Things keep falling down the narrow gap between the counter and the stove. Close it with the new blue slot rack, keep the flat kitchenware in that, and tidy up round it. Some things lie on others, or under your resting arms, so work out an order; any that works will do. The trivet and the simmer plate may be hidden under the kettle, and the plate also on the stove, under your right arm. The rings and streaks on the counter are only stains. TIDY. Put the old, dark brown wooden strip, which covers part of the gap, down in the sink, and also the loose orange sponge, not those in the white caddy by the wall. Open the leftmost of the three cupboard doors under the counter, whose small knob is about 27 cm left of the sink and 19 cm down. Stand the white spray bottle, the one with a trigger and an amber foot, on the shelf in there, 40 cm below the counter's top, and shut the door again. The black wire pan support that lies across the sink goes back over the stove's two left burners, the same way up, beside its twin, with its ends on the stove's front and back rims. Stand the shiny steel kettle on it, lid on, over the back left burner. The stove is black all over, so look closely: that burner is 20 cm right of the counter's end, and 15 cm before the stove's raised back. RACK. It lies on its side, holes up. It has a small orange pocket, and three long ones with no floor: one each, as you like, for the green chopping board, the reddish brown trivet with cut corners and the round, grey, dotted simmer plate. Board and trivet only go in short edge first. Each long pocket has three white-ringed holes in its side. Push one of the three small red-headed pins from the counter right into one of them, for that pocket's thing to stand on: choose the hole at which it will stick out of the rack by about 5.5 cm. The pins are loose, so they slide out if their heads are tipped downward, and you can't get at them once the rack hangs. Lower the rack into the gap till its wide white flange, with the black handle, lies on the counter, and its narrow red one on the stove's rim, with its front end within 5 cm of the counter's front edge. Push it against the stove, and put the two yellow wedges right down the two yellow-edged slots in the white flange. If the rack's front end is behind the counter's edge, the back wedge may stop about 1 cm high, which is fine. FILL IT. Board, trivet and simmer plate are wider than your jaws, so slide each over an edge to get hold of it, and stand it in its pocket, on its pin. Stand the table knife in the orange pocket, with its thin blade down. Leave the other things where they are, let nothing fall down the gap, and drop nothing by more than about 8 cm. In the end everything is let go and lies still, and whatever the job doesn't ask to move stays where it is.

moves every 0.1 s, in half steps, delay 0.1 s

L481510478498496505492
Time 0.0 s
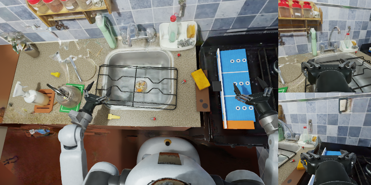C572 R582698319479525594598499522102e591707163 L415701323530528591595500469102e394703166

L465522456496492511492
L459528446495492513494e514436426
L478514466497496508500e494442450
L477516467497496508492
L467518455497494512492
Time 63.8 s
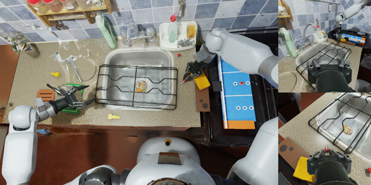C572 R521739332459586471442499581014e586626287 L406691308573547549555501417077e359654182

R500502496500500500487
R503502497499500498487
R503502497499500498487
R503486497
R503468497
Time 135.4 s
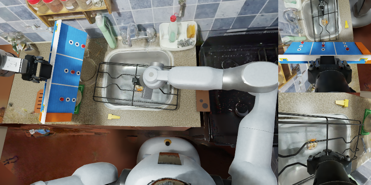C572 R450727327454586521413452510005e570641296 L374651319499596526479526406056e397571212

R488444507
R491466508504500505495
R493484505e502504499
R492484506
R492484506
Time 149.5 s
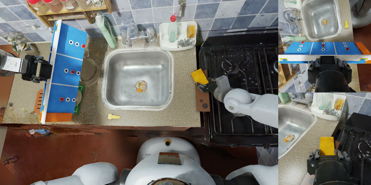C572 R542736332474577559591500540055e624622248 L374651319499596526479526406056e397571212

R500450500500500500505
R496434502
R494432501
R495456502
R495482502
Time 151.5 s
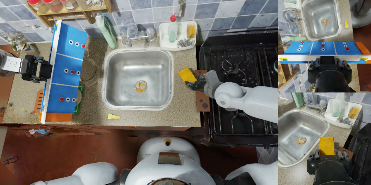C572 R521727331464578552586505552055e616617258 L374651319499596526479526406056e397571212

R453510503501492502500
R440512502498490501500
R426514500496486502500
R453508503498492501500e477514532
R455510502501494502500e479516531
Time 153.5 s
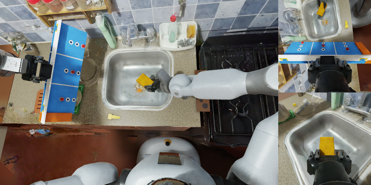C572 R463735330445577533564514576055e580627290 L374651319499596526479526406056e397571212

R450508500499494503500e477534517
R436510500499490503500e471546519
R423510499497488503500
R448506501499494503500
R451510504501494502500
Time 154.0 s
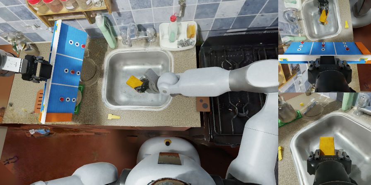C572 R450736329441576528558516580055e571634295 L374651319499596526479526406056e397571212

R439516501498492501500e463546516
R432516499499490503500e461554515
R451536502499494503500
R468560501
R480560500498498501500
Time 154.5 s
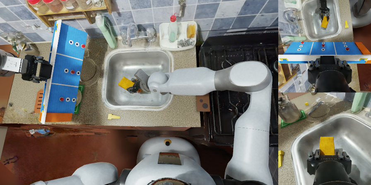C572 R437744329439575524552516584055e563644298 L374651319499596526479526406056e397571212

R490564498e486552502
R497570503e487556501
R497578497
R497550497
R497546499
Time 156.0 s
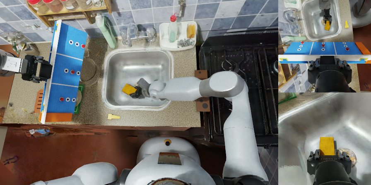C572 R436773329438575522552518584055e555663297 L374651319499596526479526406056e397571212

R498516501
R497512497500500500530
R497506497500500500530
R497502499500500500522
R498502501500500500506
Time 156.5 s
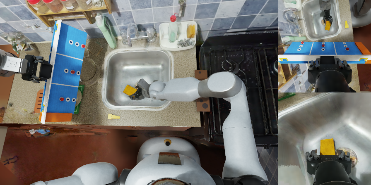C572 R436775329438575523552517584083e553663297 L374651319499596526479526406056e397571212

hold
hold
R498502496
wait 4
R507464497
R515426494
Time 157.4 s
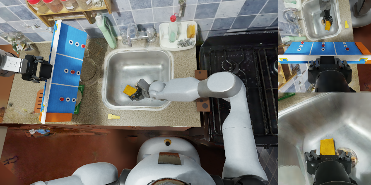C572 R436774328439576522552518584084e555661298 L374651319499596526479526406056e397571212

R512400501
R506400499
R502400499
R501400502
R502402504503498501500
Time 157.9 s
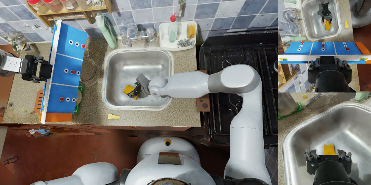C572 R438747328438576522552518584084e563646298 L374651319499596526479526406056e397571212

R504404500e532458493
R523432498505488496500e537466490
R537456495508478494500
R555480500509472492500
R564492496510468489500
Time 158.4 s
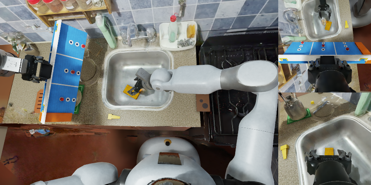C572 R444735326438577516538512592084e569636296 L374651319499596526479526406056e397571212

R570494500512468488500
R569492498512468488500
R570490500510468489500
R569490498510468489500
R571490502512468488500
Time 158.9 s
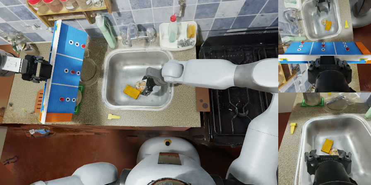C572 R463734324444583504505498600084e576625291 L374651319499596526479526406056e397571212

R569488498512468488500
R569488498510468489500
R568488496510468489500e527476482
R570490500513470490500e529480481
R565486498511468491500
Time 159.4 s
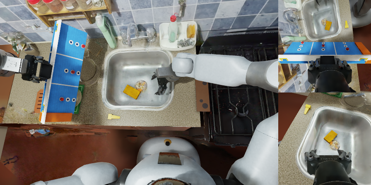C572 R479732322451587498476490597084e580617287 L374651319499596526479526406056e397571212

R567488494510466489500
R568488501510468489500
R570488500510470489500
R567488499512468488500
R568486496510466489500
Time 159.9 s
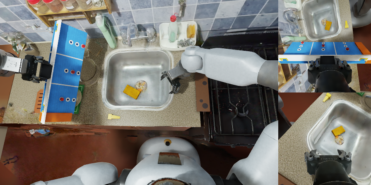C572 R496730321463593492446485583084e583610283 L374651319499596526479526406056e397571212

R567486494510468489500e523484479
R568488496510468489500e525486478
R562488492509466490500
R564488496510468489500
R566488495510468489500
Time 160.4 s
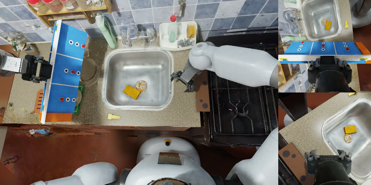C572 R514728319476597491421486560084e588606278 L374651319499596526479526406056e397571212

R566488495510468489500
R566488495510468489500
R565486493508468488500
R563486494508468488500
R536492497507482495500
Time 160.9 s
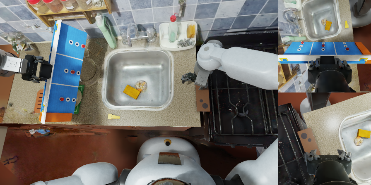C572 R531725318490599494405492531084e592602272 L374651319499596526479526406056e397571212

R531492495505484496500e523500483
R540492496506478493500
R534490498507480495500
R518492496503490497500
R515494495503492497500
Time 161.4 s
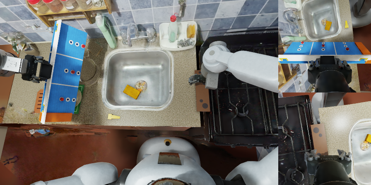C572 R539724318495600497401496516084e596601268 L374651319499596526479526406056e397571212

R519494498503488497500
R518494496504490498500
R514494498504492498500
R514494496501492497500
R513494499501492497500e518508492
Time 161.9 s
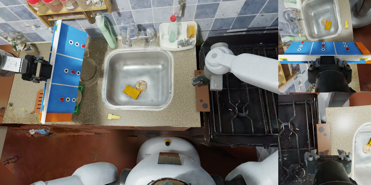C572 R543723317498600499400499507084e599600266 L374651319499596526479526406056e397571212

R515494500504494498500e519510489
R507496497503494501500
R503496497
hold
hold
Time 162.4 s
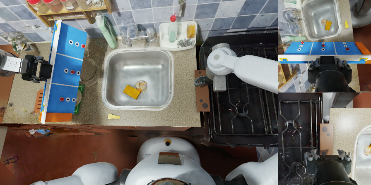C572 R545722317500600500400500503084e602602264 L374651319499596526479526406056e397571212

hold
R498510495517500499500
R497524488532500499500
R493534470530498500500
R494538472529498501500
R494554487513498501500
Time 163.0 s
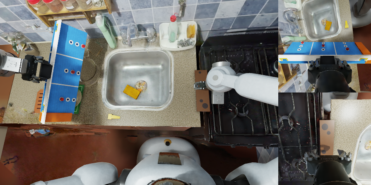C572 R545727317501597526400500503084e606604262 L374651319499596526479526406056e397571212

R498570495
R502558510
R502544510
R501522506502500499460
R502508504502500499460
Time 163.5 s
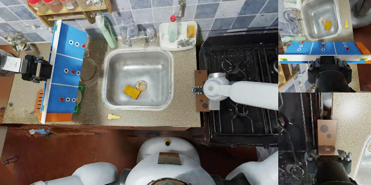C572 R545739318500597526400500503073e605609266 L374651319499596526479526406056e397571212

R500502500500500500460
R499502498500500500460
R499502498500500500460
R499502498500500500460
R499474498
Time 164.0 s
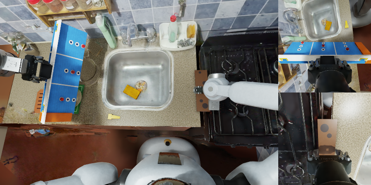C572 R545739317501597526400500503067e606608265 L374651319499596526479526406056e397571212

R499446498
R499426507
R500426509
R499454507
R499480507
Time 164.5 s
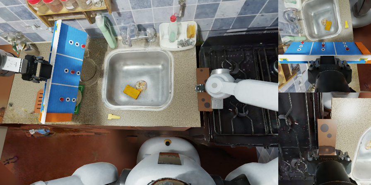C572 R545727317500597526400500502067e607604260 L374651319499596526479526406056e397571212

R499494503
R500496504
R500496504
R500494504
R500496504
R502498504
R501498502
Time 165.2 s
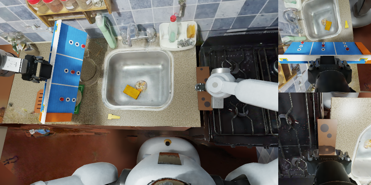C572 R545726317500597526400500502067e606603261 L374651319499596526479526406056e397571212

hold
R472500510499498503490
R443502520499494503490
R430502524499492503490
R429502522500492504490
R428504525500492504490
R430504524500492504490
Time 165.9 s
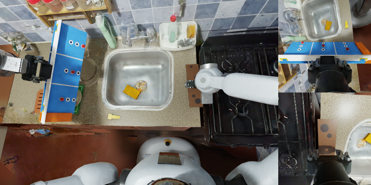C572 R527726324495597525400496496067e596603270 L374651319499596526479526406056e397571212

R428504525500492504490
R430506524500494504490
R428506525500494504490
R430506524498492505490
R427508523498492505490
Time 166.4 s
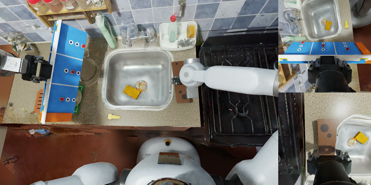C572 R511727329490596524401492490067e585605279 L374651319499596526479526406056e397571212

R430510524500494504490
R429512522500494504490
R429514522498494505490
R429514522498492505490e467542534
R429516522500492504490e469550533
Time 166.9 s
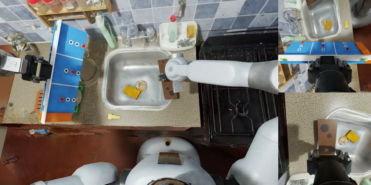C572 R494730335485596523402488484067e574611286 L374651319499596526479526406056e397571212

R428520521500494504490
R428522521498494505490
R433528521499494507490e466554528
R437536521501494506490e471564528
R448536510500494504490
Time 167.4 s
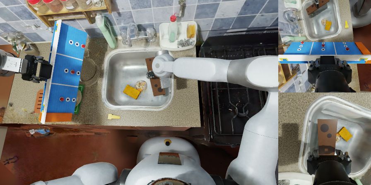C572 R477736341479595522404484479067e566623293 L374651319499596526479526406056e397571212

R463548505
R478564505e488568516
R487566501e496576515
R489568494
R493568499
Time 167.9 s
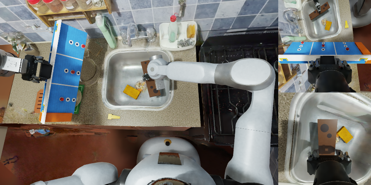C572 R471749343478595523404483477067e562637297 L374651319499596526479526406056e397571212

R498576495
R498570496e493556505
R498560496e496552502
R495548493
R497538497
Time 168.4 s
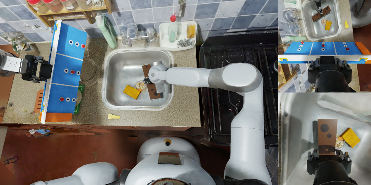C572 R471765343478595522404483478067e560648298 L374651319499596526479526406056e397571212

R497532497
R498524496
R496518495
R497518497
R497518497
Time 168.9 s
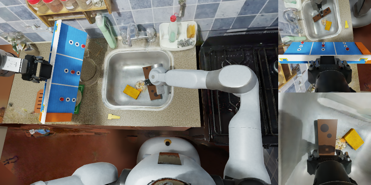C572 R471770343478595522404483478067e559652298 L374651319499596526479526406056e397571212

R497518497
R496518495
R496516495
R498510496498498501521
R497504497498498501521
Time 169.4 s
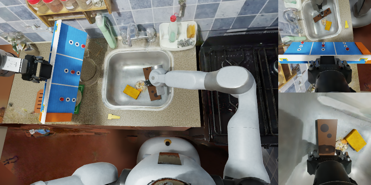C572 R471773343478595522404483477069e558654298 L374651319499596526479526406056e397571212

R499502498500500500518
R498504496500500500506
R498504495
R497504493
R498504495
R498502495
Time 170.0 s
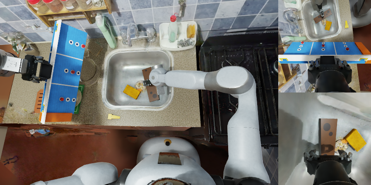C572 R471773343478595522404483478087e558654298 L374651319499596526479526406056e397571212

R500502496
hold
hold
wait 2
R502470499
R505440496
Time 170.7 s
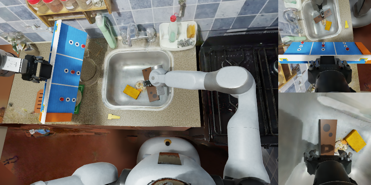C572 R471773341478595521404483477087e559652298 L374651319499596526479526406056e397570212

R503432503
R503432501 Le516490506
R502428499 Le518490507
R500432504
R500434504 L524494500502512499490
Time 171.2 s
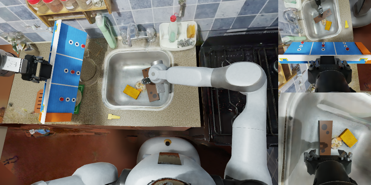C572 R472756341478595521404483477087e563643298 L374650319499596526479525406056e399570212

R503428501 L549486502505524498490
R500432504e522480495 L552484503505524498490
R502432505e525484493 L553488501505524498490
R504430500 L561488499505528498490e474516476
R503438503 L552488499505524496490e470520481
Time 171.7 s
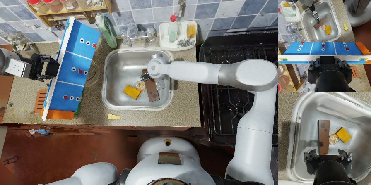C572 R472740341478595521404483477087e569637296 L387647319506595530459530414056e396571208

R526454495502506505496 L554490498505524496490
R554466483501510508500 L561492499505528498490
R554474485501508506500e573500477 L555494500505524498490e471520489
R551482482501510508493e571504473 L549498498505520498490e463526490
R558488477500512511494 L556500497506522499490
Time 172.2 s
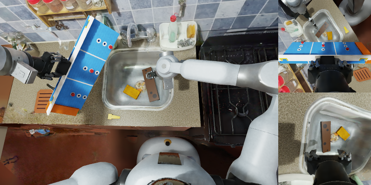C572 R482731338474593524404477484082e581633291 L400645319515593532443535425056e389576205

R569490474500512511500 L564500496506524499490
R546490484501508506500 L541502495502516499490e477518502
R545490483501508506494 L541506495502516499490e467524506
R556486478501510508494 L556508497504522500490
R572488475501512508500 L568510496507524501490
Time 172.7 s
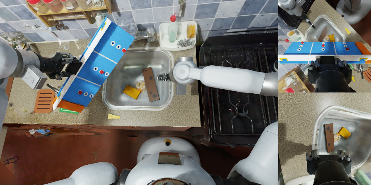C572 R497729333469591527405470493074e598634282 L412645319520592534431538438056e382581205

R545492483502508505500 L544510496503516501490e479518507
R545490483501508506494 L544512491503516501490e471524513
R556486478502510510494 L557516495505520502490
R571486478502514510500 L571518493505524502490
R544492481501510506500e541496454 L545516493501516502490e482516519
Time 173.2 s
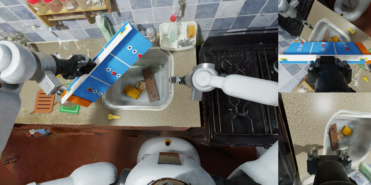C572 R511727328466588531407463501068e614635268 L426647319524590535421539453056e378586207

R543490483502510505494 L542518492501516502490e475522522
R558488477503510507494 L556522493505520502490
R569488474502514510500 L569524489506522504490
R545492483501510506500 L544520491502514504490
R545492483502508505494 L542520492502516504490e482520528
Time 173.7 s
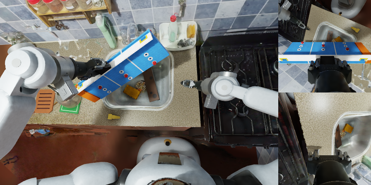C572 R523725323463586536410458509063e626637251 L438651318526590536414538467056e374589211

R556488478503510507494 L553522492506520504490e477526536
R569490472502514510500 L569528487505524502490
R542492482501510508500 L545520489501516502490
R544492481501510508494 L541522489502516504490
R556488478503512507494 L552522490504520505490e497506532
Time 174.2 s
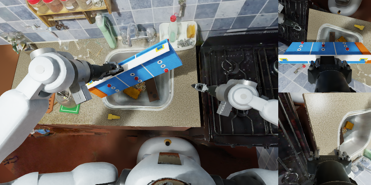C572 R536723317461582541414451515055e633641232 L449654317529588538409537483056e372591217

R569490474504516509500 L563530483504524505490e498506540
R542492482503510507500 L541522489501516502490
R544494481502510505494 L541522489502516504490
R556490478503512507494 L551524491504520505490
R568490475505516511500 L558528483504524505490e506500539
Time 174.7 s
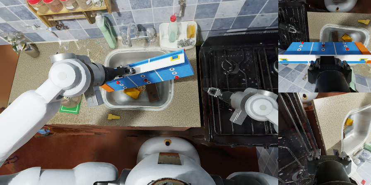C572 R550722311460579547419446523047e636648209 L462658316532587538406535501056e372592224

R543492483503512507500 L536522487502516504490e500506530
R544494481502512505494 L538522488501516502490
R557492475504512509494 L548524490503520503490
R569490474505516511500 L554530485502524505490
R547494484502512505500 L534522487500516504490
